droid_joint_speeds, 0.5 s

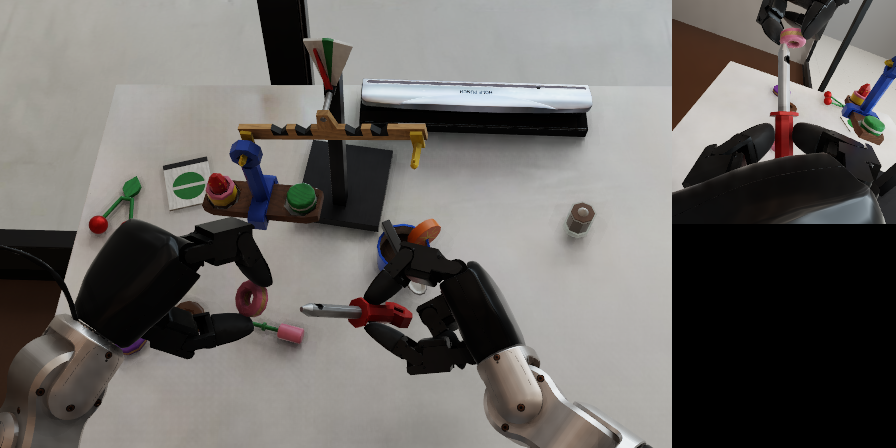R joints -12 -46 44 -12 19 0 -28, 260 -40 97, 9 96 -26, 95 0 32, 14, tips -12 67 124, -12 90 121, -48 37 56. L joints -2 32 -5 -29 24 -6 -13, 249 58 158, -4 -80 -59, 70 -45 55, 26, tips 22 69 122, 26 103 127, 51 42 48. Camera -3 -26 708, 50 2 -87, -2 -100 -4

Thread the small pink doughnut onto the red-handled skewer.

[0.00, 0.00, 0.00, 0.00, 0.00, 0.00, 0.00, 1.00, 0.000, 0.000, 0.000, 0.000, 0.000, 0.000, 0.000, 0.000, 0.000, 0.02, -0.10, -0.10, -0.10, 0.06, 0.05, 0.06, 0.79, 0.000, 0.000, 0.000, 0.000, 0.000, 0.000, 0.000, 0.000, 0.000]
